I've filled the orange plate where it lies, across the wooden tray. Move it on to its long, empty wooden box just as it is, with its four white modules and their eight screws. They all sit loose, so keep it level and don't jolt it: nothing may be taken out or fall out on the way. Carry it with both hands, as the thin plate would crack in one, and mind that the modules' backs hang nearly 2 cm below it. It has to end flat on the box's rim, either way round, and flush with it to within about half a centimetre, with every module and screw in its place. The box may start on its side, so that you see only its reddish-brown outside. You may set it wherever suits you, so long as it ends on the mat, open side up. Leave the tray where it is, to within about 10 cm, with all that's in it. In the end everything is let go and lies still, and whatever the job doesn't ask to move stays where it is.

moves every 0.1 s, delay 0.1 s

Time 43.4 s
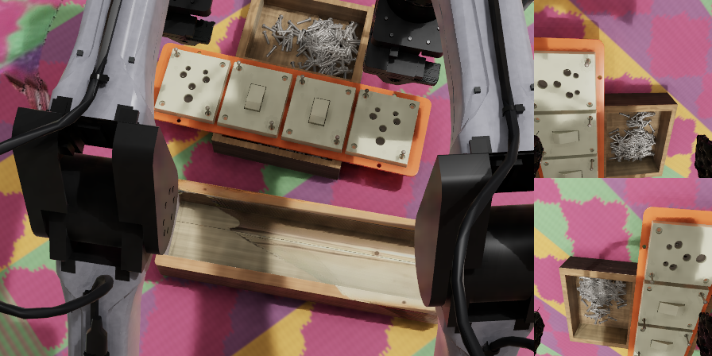C570 R532696359498600509480508402092 L482698369502599511520489597093

R502530490489503500500 L497528493491504503500
R501531488489503500500 L497529491490504503500
R501531486488503500500 L496531489490504503500
R501533485487503500500 L496532488489503503500
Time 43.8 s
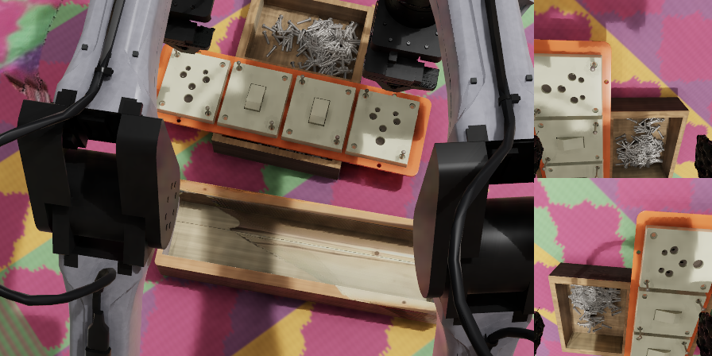C570 R532699358498600506480505402092 L482701369502600508521492597093

R501532485488503499500 L496530488490503503500
R501531484488503499500 L497527490491503502500
R502528485489503499500 L497526490491503502500
R501527486490502499500 L497526491491503502500
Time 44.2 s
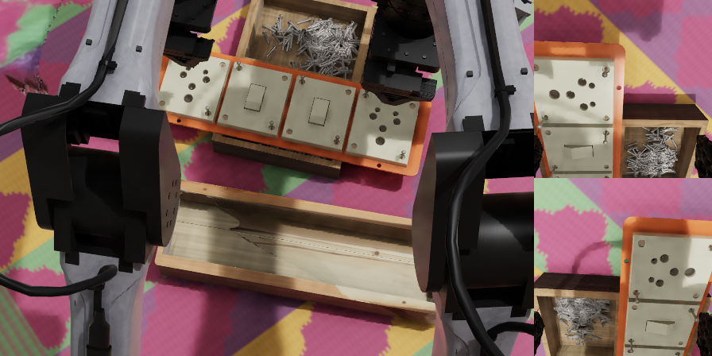C570 R532703356498600500479500402092 L481704367501600503521497598093

R501527486489502499500 L497527490491503502500
R501526487490502499500 L497525489491503502500
R501524488491502500500 L497523489492503502500
R501523488491502500500 L497522490492503502500
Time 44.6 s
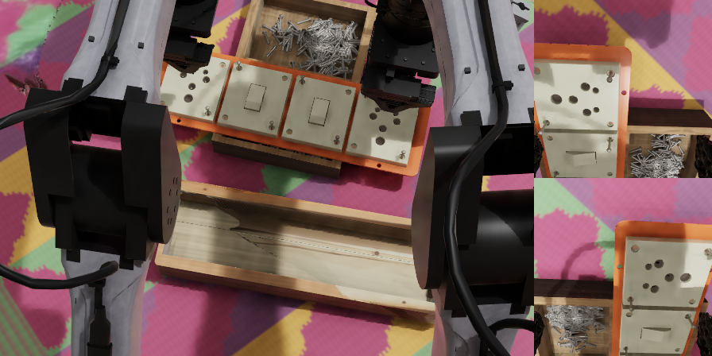C570 R532705355498600498479497402092 L481707366501600501521499598093

R501522489491502499500 L498521491493503502500
R501521490492502499500 L498519493494503502500
R501520490492502499500 L498519493494503502500
R501519490492502499500 L498518493494503502500
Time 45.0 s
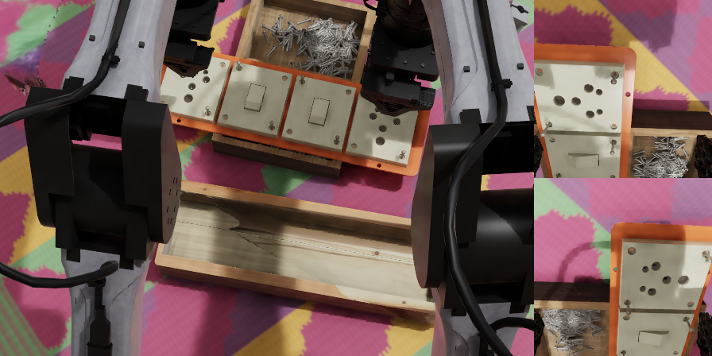C570 R532706355498600497479496402092 L481707366500600499521501598093

R501519490492502499500 L498518493494503502500
R501519490492502499500 L498516494495503502500
R501517490493502500500 L498511496497502501500
R501511492495502500500 L499504499
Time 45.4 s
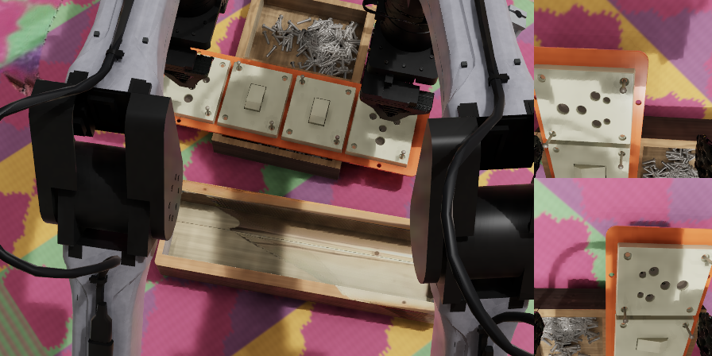C570 R532709354498600493479493403092 L481712364500600494523506597093

R500503496 L499499502
L499498503
L500498503
L500498503
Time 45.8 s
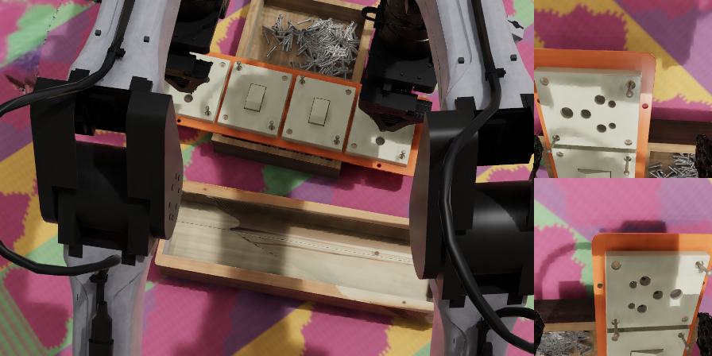C570 R532711352499599490477490403092 L481712363499600493524507597093

L499498503
L499498503
L500498503
L500498503
L499498502
L499498502
L500498502
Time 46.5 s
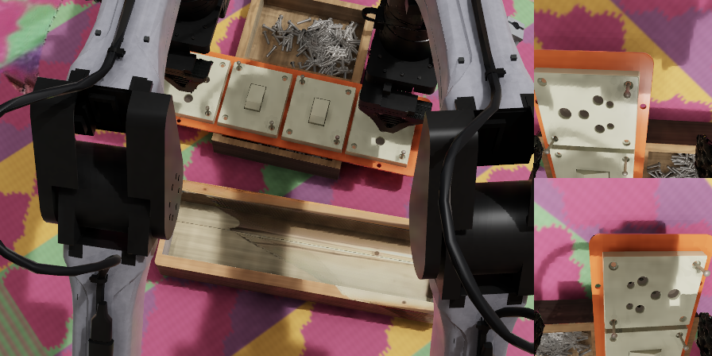C570 R532711352499599489477489403092 L481712363499600493524507597093

L500498501
hold
L500498501
hold
L500498501
hold
R501502499 L500500499499500500500
R501504497499500500500 L500503497
R500506495498499500500 L499505495497500501500
R500508493497499500500 L499507493496500501500
R500510491496499500500 L499509491495500501500
R500512489495499500500 L498511490494500501500
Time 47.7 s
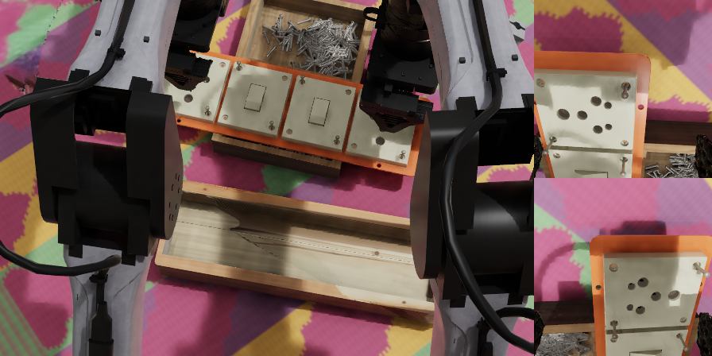C570 R533711352499599489477489403092 L480712364499600494524506597093

R500513487494499500500 L498514488493500501500
R500513488494499500500 L498515487493500501500
R500514488494499500500 L498518486492500501500
R500515488494499500500 L498518486492500501500
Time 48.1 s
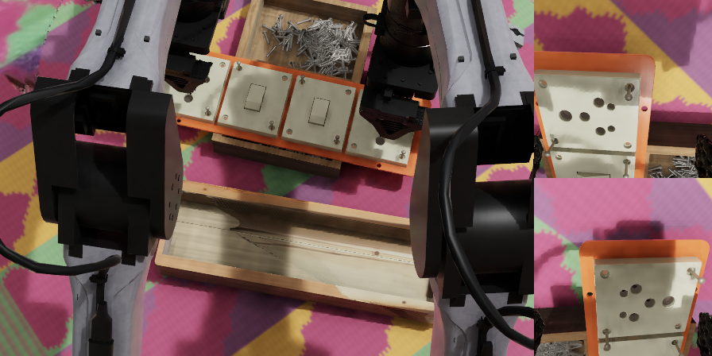C570 R533713350499599487477487404092 L480713363499600492524508597093

R500515487494499500500 L498517488492500501500
R500515489494499500500 L498519488492500501500
R500515490494499500500 L498521488491500501500
R500515491494499500500 L498520487491500501500
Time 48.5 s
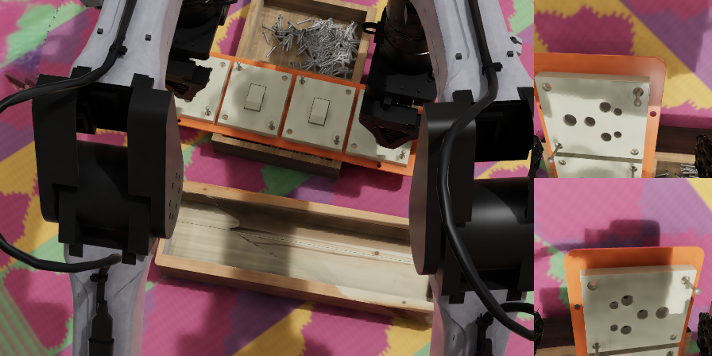C570 R533715349499599483477483404092 L480715362498600490524510597093

R500514489494499500500 L498520486491500501500
R500513487494499500500 L498519485491500501500
R500512486494499500500 L498519483491500501500
R500511488495499500500 L498518485491500501500
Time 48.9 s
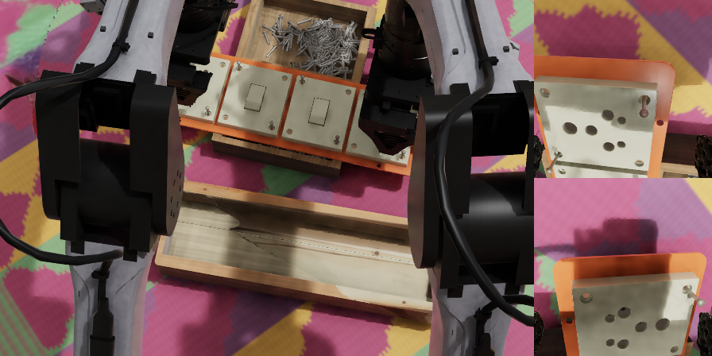C570 R533718348499598480477480405092 L480717361498599487524513596093

R500511488495499500500 L498517485492500501500
R500512487494499500500 L498516486492500501500
R500513486494499500500 L498516484492500501500
R500512487494499500500 L498514486493500501500
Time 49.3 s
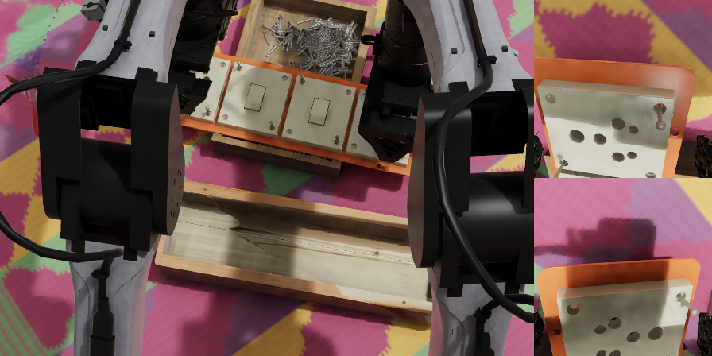C570 R533719346499597477477478405092 L480719359497599484524516596093

R500512487494499500500 L498515486492500501500
R500513488494499500500 L498513488493500501500
R499512488494499500500 L498513488493500501500
R499513488494499500500 L498515488493500501500
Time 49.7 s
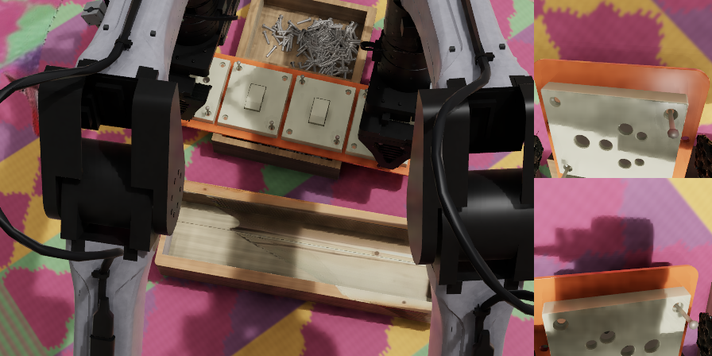C570 R533721345499597475477475406092 L480720358497598483524518596093

R499512488494499500500 L498517487492500501500
R500510489495499500500 L498517487492500501500
R499508489496499500500 L498516488492500501500
R499507490496499500500 L498514488493500501500
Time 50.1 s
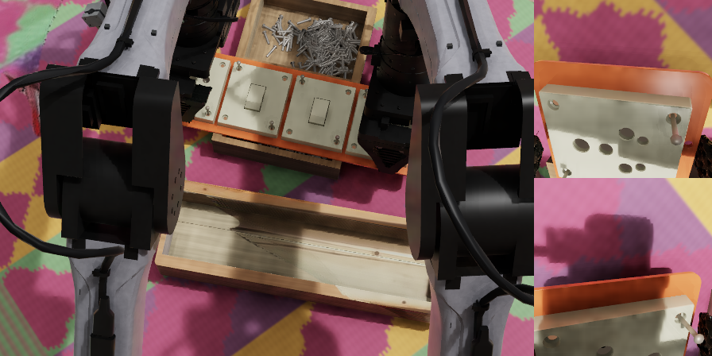C570 R533723344499596472477473407092 L480721358497598482524519595093

R499506491497499500500 L498512488493500501500
R499506492 L498511489494500501500
R499506492497499500500 L498511488494500501500
R499504494 L498510489494500501500
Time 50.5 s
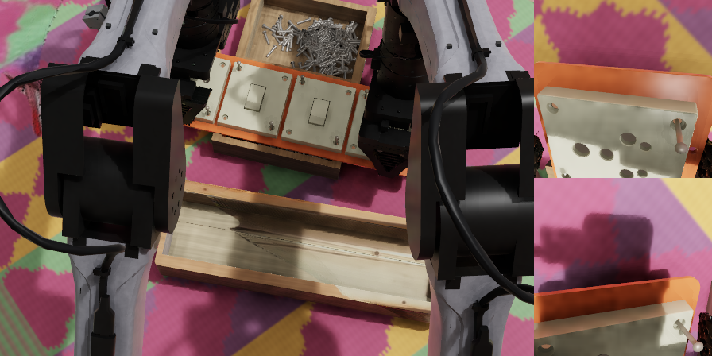C570 R533724343499596471477472407093 L479722357497598480524521595093

R499502495 L499507493496500501500
R499501496 L499504495497500500500
R499501497 L499500495
L500499496
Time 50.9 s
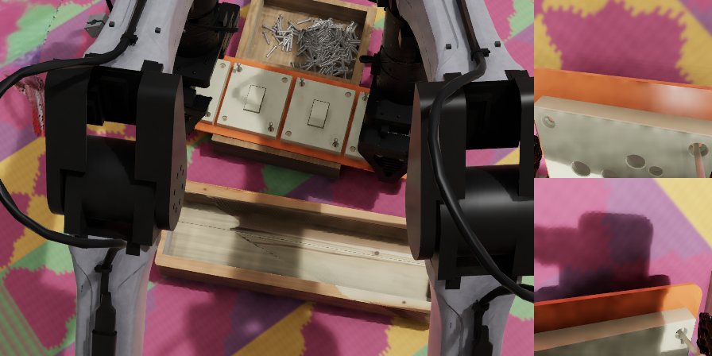C570 R533724342499595470477471407093 L479725356496597477523523594093

L500498497
L500497498
L500497498
L500497498
L500497498
L500497498
L500497499
L500497499
L500497499
L500497499
L501498499
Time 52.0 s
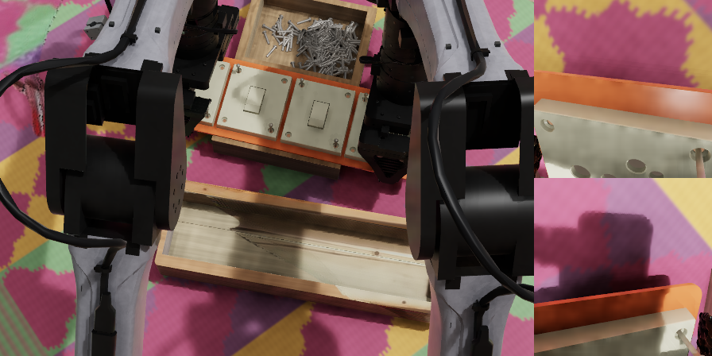C570 R533724342499595470477471407093 L479725355496597476523524594093

L501498499
L501498500
L501498500
R500498507505500500500 L502496507505500499500
R500497513509500500500 L503494513509500499500
R499496516511500500500 L503493515510500498500
R499494518514500500500 L503492517513500498500
R499490521517500500500 L503492519515500497500
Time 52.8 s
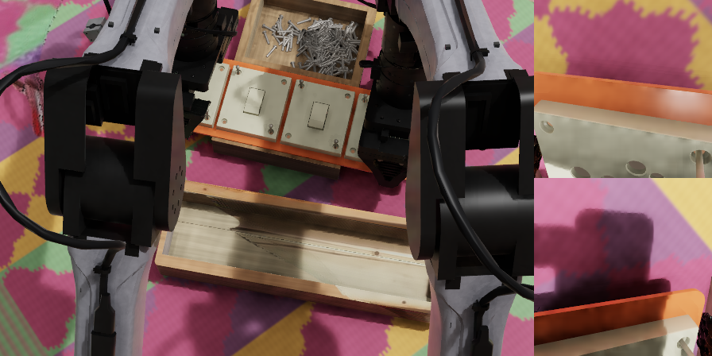C570 R533726341499595469477470407093 L479725355496597476523524594093

R499488523519501500500 L503491520516500497500
R498487525521501500500 L504491523518500497500
R498485525521500500500 L504491523518500497500
R497484525522501499500 L504492523518500497500
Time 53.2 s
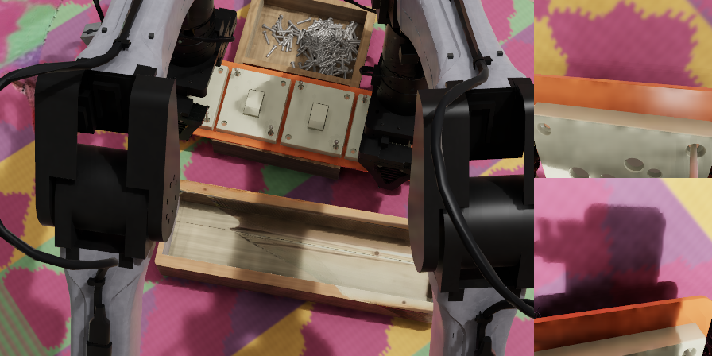C570 R533727341499597477477477405093 L479725354497598482523518596093

R497482523521501499500 L503491521517500497500
R496482521521501499500 L502491519517500497500
R496481519519501499500 L502491517516500497500
R496481517518501499500 L502491516515500497500
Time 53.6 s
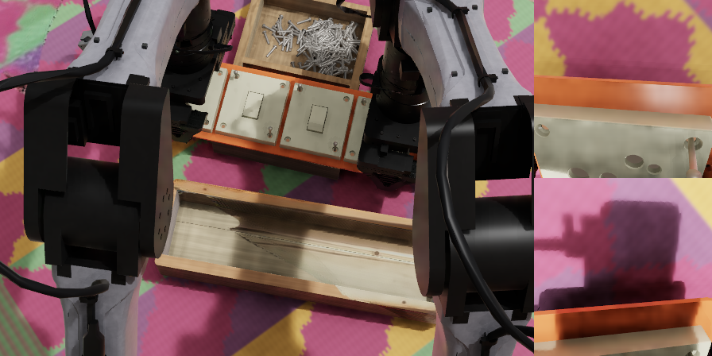C570 R533726341499599485478485404093 L478725353498599488523512597093

R497482517517501498500 L502491517514501497500
R497482516517502498500 L502491517513501498500
R498483518515502498500 L503492518512501498500
R499483519514502498500 L503492518512500498500
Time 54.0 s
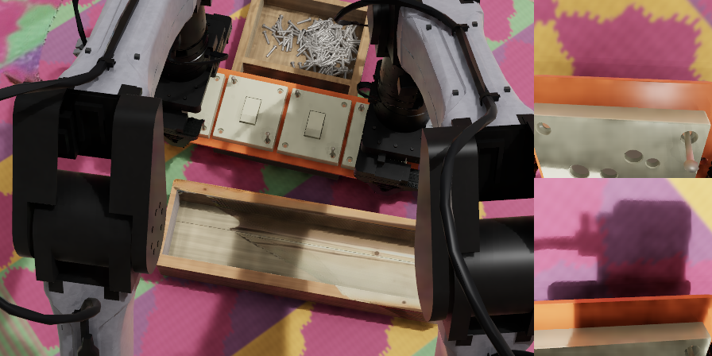C570 R532725340499599489477489403093 L478724353499600491524509597093

R500484520513501498500 L504493519511500498500
R500484520513501498500 L504493519511500498500
R500484520513501498500 L504493519510500498500
R500484520513501498500 L504492519510500498500
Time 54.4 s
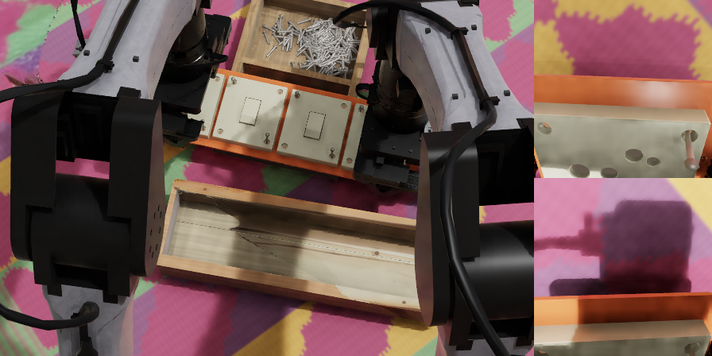C570 R532725340499600491477491403093 L478724353499600492524508597093

R501486518511501498500 L503493518510500498500
R502491515508501499500 L503495516509500498500
R502497511505501499500 L503497514507500499500
R502499509504501499500 L503499511505500499500
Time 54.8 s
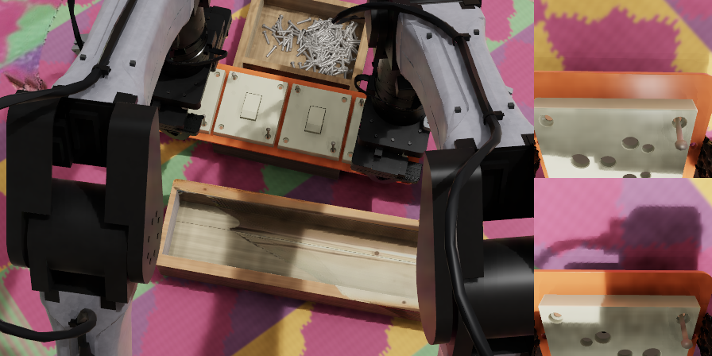C570 R532721343500600498477498403093 L478722355500600498524502597093

R502499507503501500500 L502501508503500499500
R501499505 L502501506
R501499503 L501501504
R500499502 L501501502
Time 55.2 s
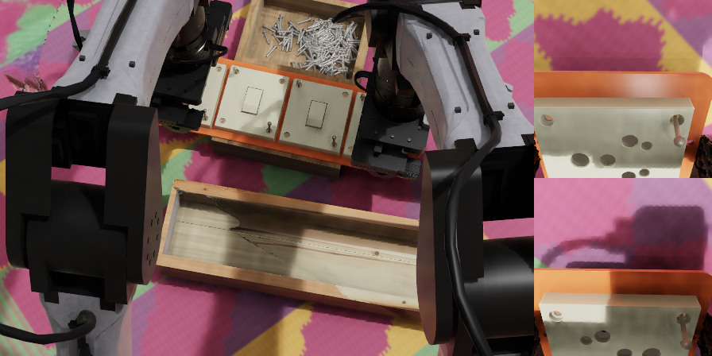C570 R532721344500600500476500403093 L478722357500600500524499597093

hold
hold
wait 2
R499499500500499500495 L500501500500500500495
R500499500500499500495 L500501500500500500495
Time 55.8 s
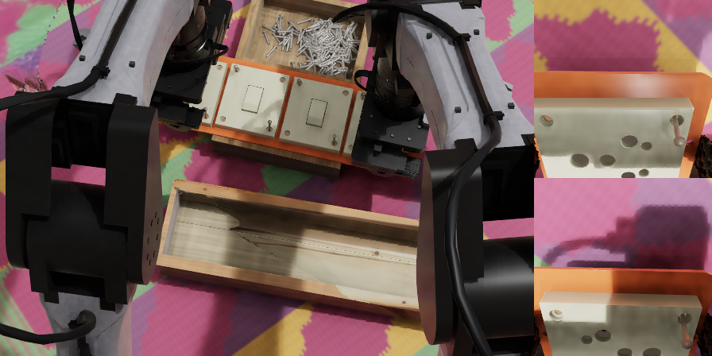C570 R532721345500600501476501403092 L478722357500600501524499597092

R500499500500500500490 L500501500499500500490
R500499500500500500495 L500501500499500500495
R499499500500499500495 L500501500500500501495
R500499500500499500495 L500501500500500501495
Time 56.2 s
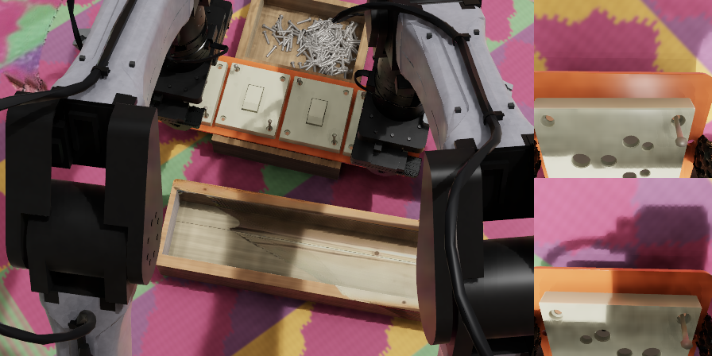C570 R532721345500600501476501403092 L478722357500600501524499597091

R500499500500500500505 L500501500499500500505
R500496499 L501497500500500500500
R500492498 L501493501501500500500
R501485497501500499500 L501486501503500499500
R502477495503500499500 L501478500505500499500
R503471486503499499500 L502472490505500499500
R502468476 L501467479504499500500
R502473463498498500500 L501472465
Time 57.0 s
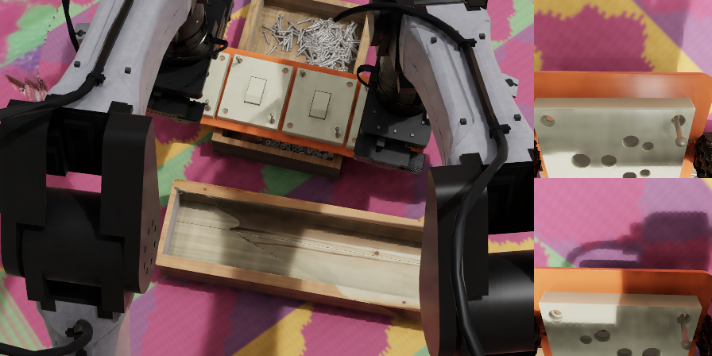C570 R533716345502600506476506403092 L479718358503600506524493597091

R502482454495498501500 L500480456498498502500
R503493450493498501500 L501490452496498503500
R504498449492497501500 L502495452495498504500
R504502450492497501500 L502498451495497504500
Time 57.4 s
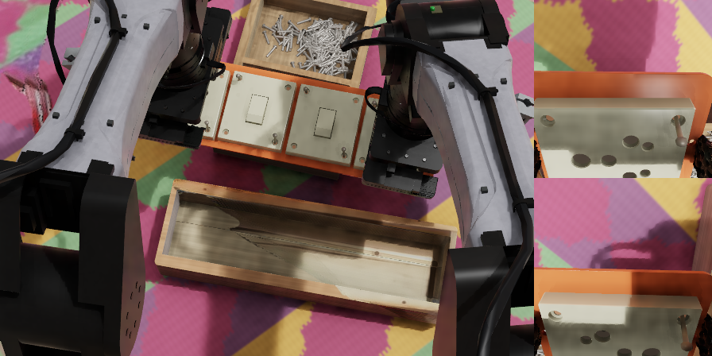C570 R534709333502600507477508403092 L480711345504600507522492597091

R505503452493496502500 L503499451495497504500
R504505455494496502500 L502500451496496504500
R503507460494496502500 L501501456496496504500
R501507469495496502500 L499502465496496504500
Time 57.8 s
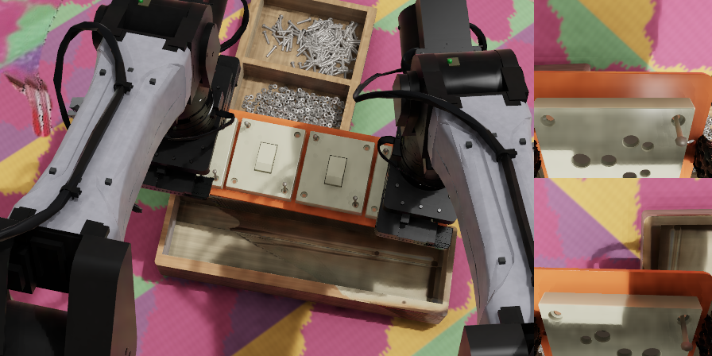C570 R536708323502600505478505403092 L482711334504600505521495598091

R501509474496497502500 L498503470497497504500
R500510476496497502500 L498504472497497504500
R500510478497497502500 L498504473497497504500
R500508483497497502500 L497502479498497504500
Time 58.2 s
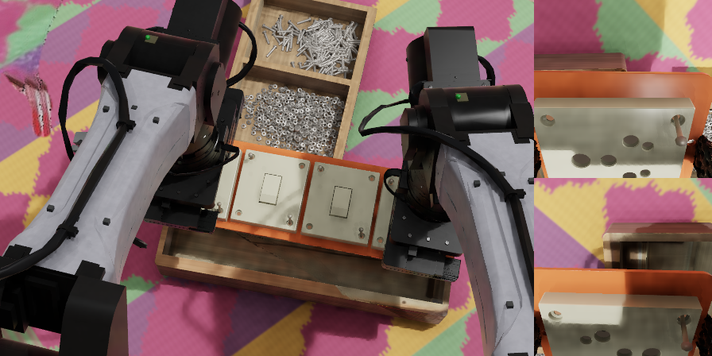C570 R537710316502600503479504402092 L483712327504600503521496598091

R499508486498497502500 L497502481498497504500
R499508487498497502500 L497502482498497504500
R499509486498497502500 L497502482498497504500
R499508487498497502500 L497502483498497504500
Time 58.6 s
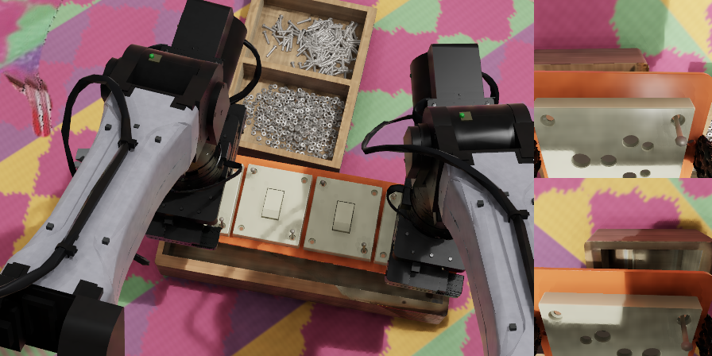C570 R537710313502600503479503402092 L484713323504600503520497598091

R498508488498497502500 L496502483499497504500
R498508488498497502500 L496502483498497504500
R498508490498497502500 L496501485498497504500
R498507492498497502500 L496501488498498504500
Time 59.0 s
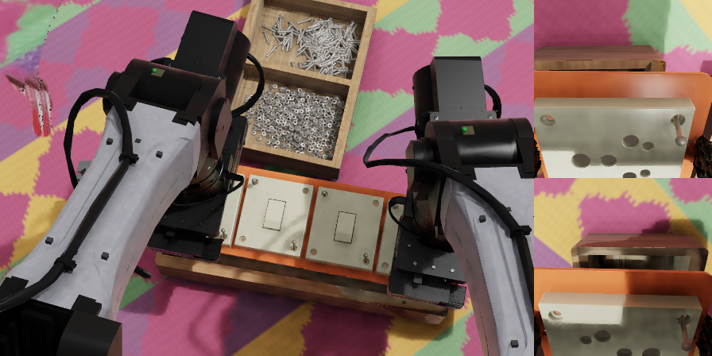C570 R538711310502600503480503402092 L484714321504600503520497598091

R498507494498497502500 L496500490498498504500
R498506494498497502500 L496500489498498504500
R498506493498497502500 L495500489498497503500
R498506493498497502500 L495500489498497503500
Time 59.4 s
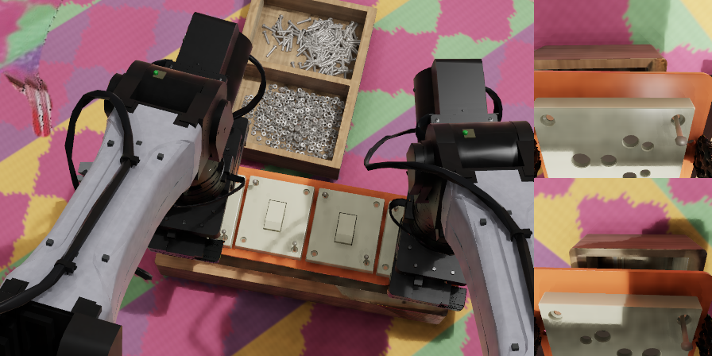C570 R538711310502600503480504402092 L484714321503600503520496598091

R498505494498498502500 L496500491498498503500
R498503496498498502500 L497499493498498502500
R499502496 L497499494
R499502496 L497499495
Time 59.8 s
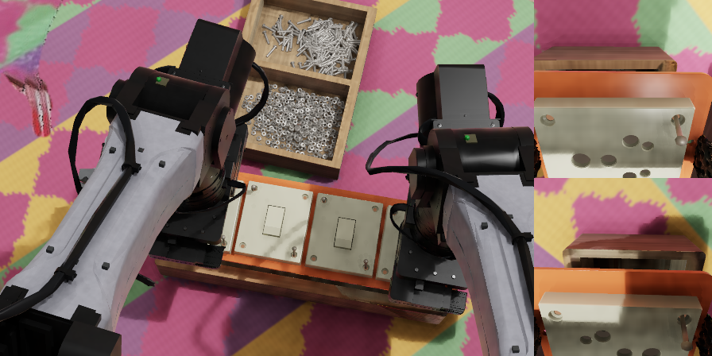C570 R537712310501600503481503402092 L484714319501600503519497598091

R499502496 L498500496
R500502497 L499501497
R500501497 L499501498
R501501498 L500501498
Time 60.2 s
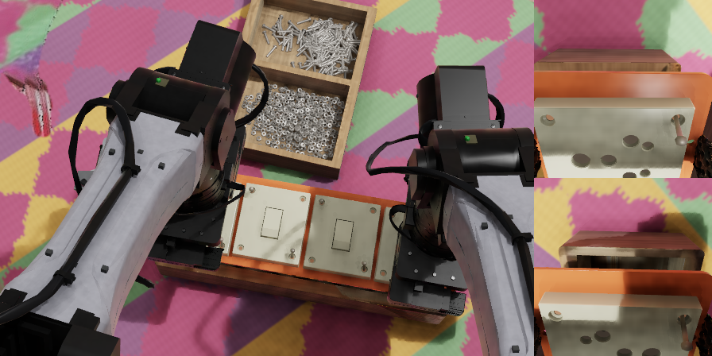C570 R537713309499600502481502402092 L483714319500600502518498598091

R501501498 L500501498
R501501498 L500501498
R501501498
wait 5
R501502499 L501502499
R501503499 L500504499
R501505498 L500505499
R501506499 L500507499
R501507500 L501507501
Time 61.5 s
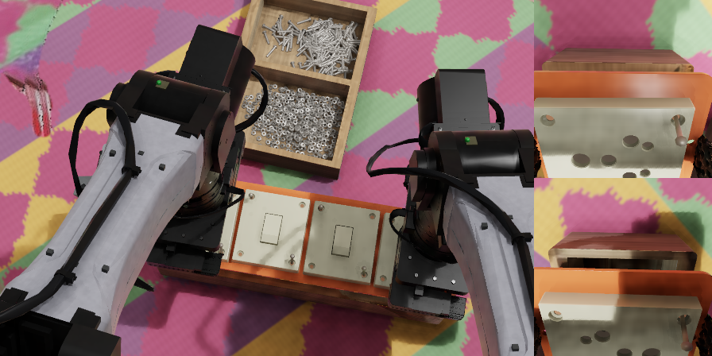C570 R537714308499600501482500402092 L483715317500600500518500598091

R501508502 L501508503
R502508504 L502508505503501500500
R502508506503500498500 L503509507504501500500
R502507507504500498500 L503509509505501500500
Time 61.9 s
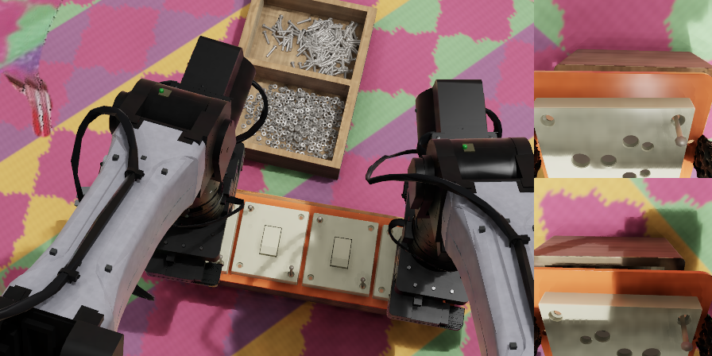C570 R537716306498600498482498402092 L483717315500600498518502598091

R503506508504500498500 L502508510505501499500
R503506508504501498500 L502507510505501500500
R503504509504501498500 L502506510505501500500
R502504509504501498500 L502505510504501500500
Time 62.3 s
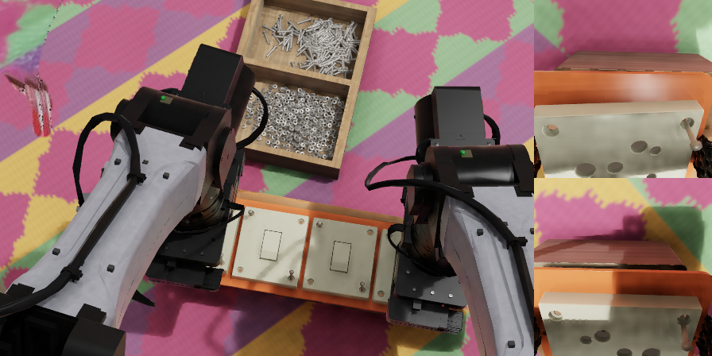C570 R537718305499600498482498402092 L483719314500600498517502598091

R502502509504501498500 L502504511504501500500
R502502508503501498500 L502503511504501500500
R502502508503501498500 L502503511504501500500
R503502508503501498500 L502503511504501500500
R503501508503501498500 L502503511504501500500
R502501508503501498500 L502503510504501500500
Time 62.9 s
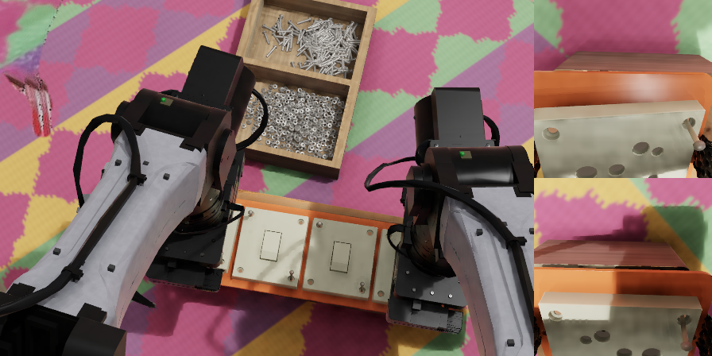C570 R537718306499600499483498402092 L483719315500600498517502599091

R502501506503501499500 L501502509504501500500
R501500504 L501501506503501500500
L500501504
hold
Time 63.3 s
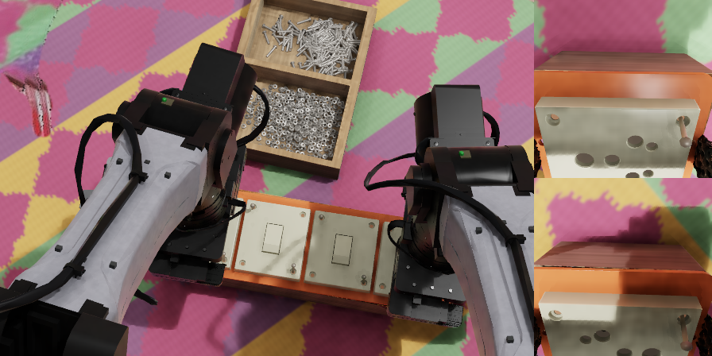C570 R537719308500600502483502402092 L483720317501600501517499599091

hold
R500500498
R499500498
R499500498
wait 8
R500499499499500500514 L499499500500500500514
hold
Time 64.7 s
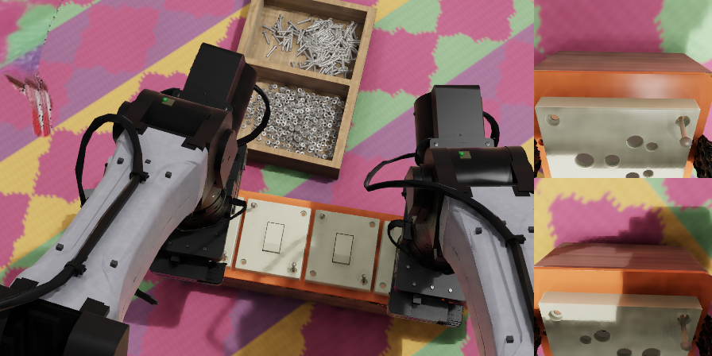C570 R538719308500600502482502402092 L484720317501600501517499598092

hold
hold
hold
hold
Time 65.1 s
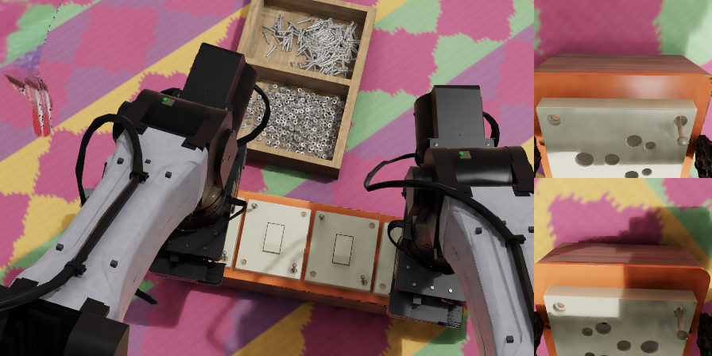C570 R538719308500600502482502402093 L483720317500600502518498598093

R500497500501500500500 L501497500501501500500
R500495501502500500500 L501496500
R500491502504500500500 L501491502503500499500
R500488505507500500500 L501487503505500498500
R500482509511500500500 L502479504508500497500
R500478511514500500500 L503473506511500496500
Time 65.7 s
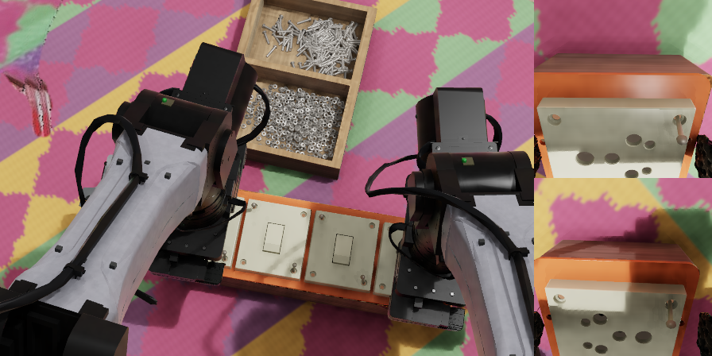C570 R537716307500600504482504402093 L483719317500600503518497598093

R500473511515500500500 L503468505512500496500
R500471510514501499500 L502467504512500496500
R505473507509501499500 L497469503508500497500
R511473506504501498500 L491471502504500499500
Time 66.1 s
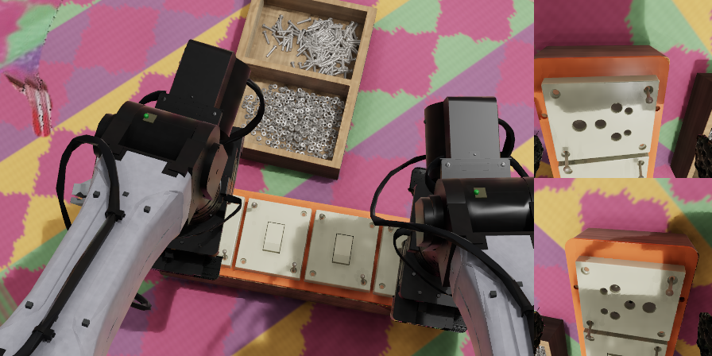C570 R537709307500599517482516403093 L484710319504598517518483597093

R514477507502500498500 L488477501500500500500
R515483506500500498500 L487482499498500501500
R514490504 L488486496497500501500
R512493504499499498500 L490488495496501501500
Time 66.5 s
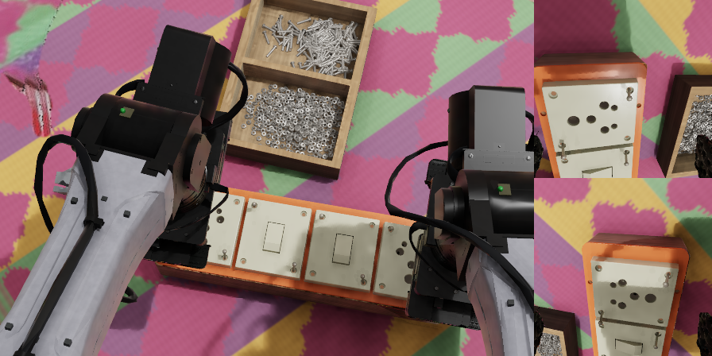C570 R541704307501599516481516403093 L481706321504598518517482597093

R511494506 L491489496496501501500
R511494508500499499500 L492491497496501500500
R512494509500500499500 L491493496496500500500
R510495509 L493495496496500500500
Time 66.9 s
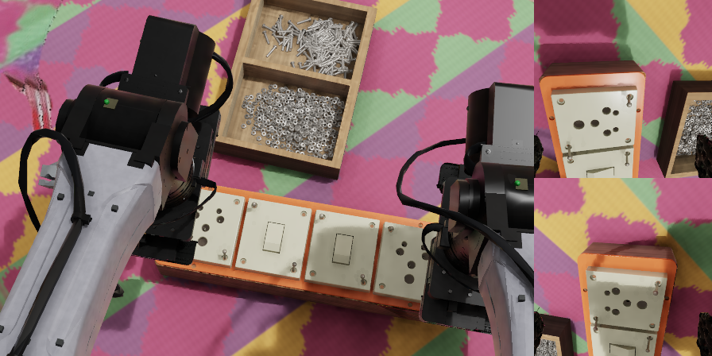C570 R543703306501599513482513403093 L478704321503599517518483597093

R506496510 L497496496496500500500
R504496510 L500496497
R504496511 L500496497
R504496511 L500496497
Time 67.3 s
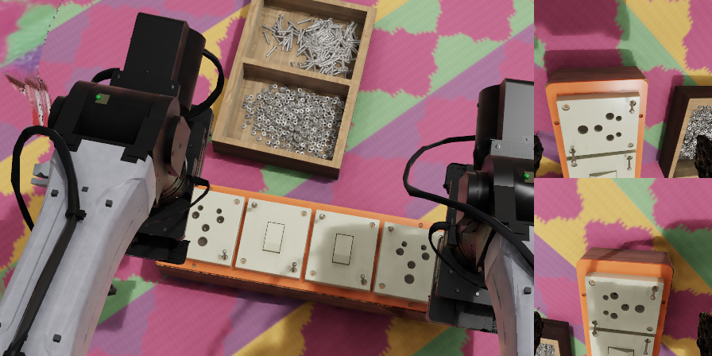C570 R544702305501599511482511402093 L477704321502599515518485597093

R504496512503500499500 L500496497
R504497511 L500497497
R503498508 L500499497
R502499506 L501500497
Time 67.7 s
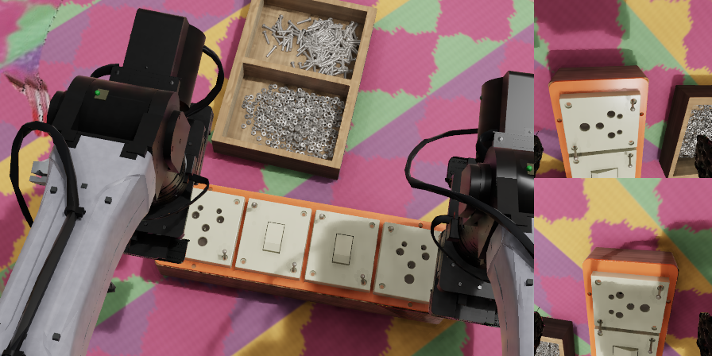C570 R545702307501599511482511402093 L476703320502599514518486597093

R502499506 L501500499
R501499505
R501499504
R501500502 L502500501
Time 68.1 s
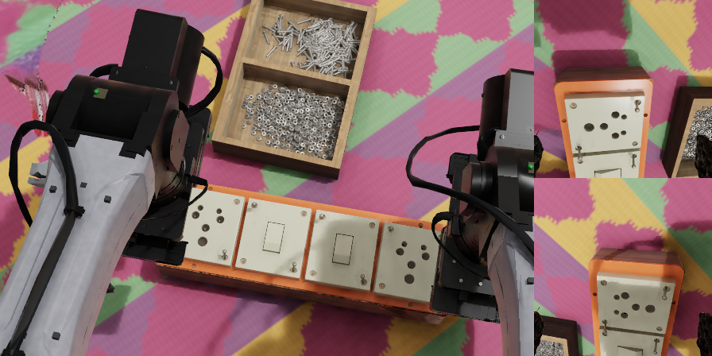C570 R545702308502599513482513402093 L476703320501599513518487597093

L502499500
hold
hold
hold
